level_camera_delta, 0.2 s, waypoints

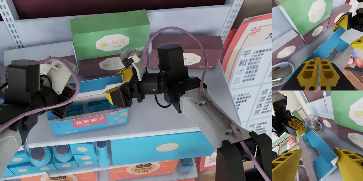R -33 689 420, -92 35 15, 29 39 88, 80. L -148 679 396, 41 65 65, 85 0 -53, 0. Camera 856, 3 86 51, 100 -4 0

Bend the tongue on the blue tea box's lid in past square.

R500500500500500500499 L500497499499500500500
